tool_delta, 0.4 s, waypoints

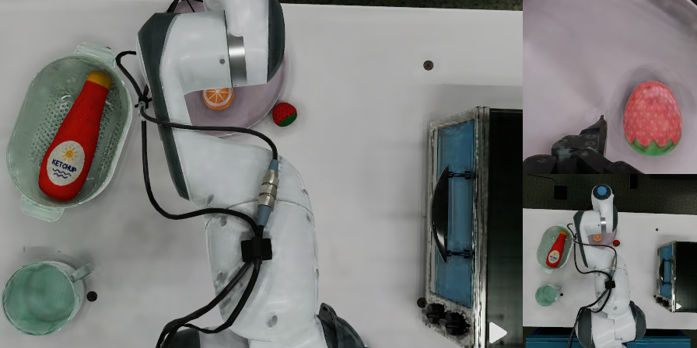R -25 1031 274, 0 100 1, 87 -1 48, 74. Camera 1061, 2 100 4, 100 -2 0

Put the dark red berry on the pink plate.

R456504437500499487509
